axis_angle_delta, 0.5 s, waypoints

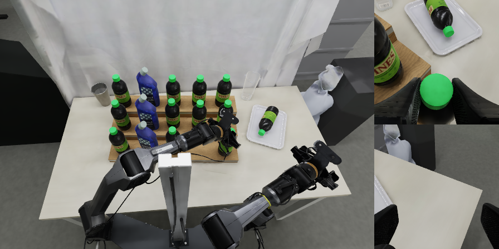R 110 -496 299, 42 -73 -54, -87 -49 -1, 86. L 303 -239 213, 43 -60 -68, -81 -58 0, 30. Camera -159 -22 976, 56 -4 -83, -6 -100 0

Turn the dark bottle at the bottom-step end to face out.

right position: 0.0 0.0 0.0; rotation: -0.29 0.95 -0.07 0.1; gripper: 8.7
left position: -0.1 0.0 3.9; rotation: -0.14 -0.11 -0.98 26.2; gripper: 0.2
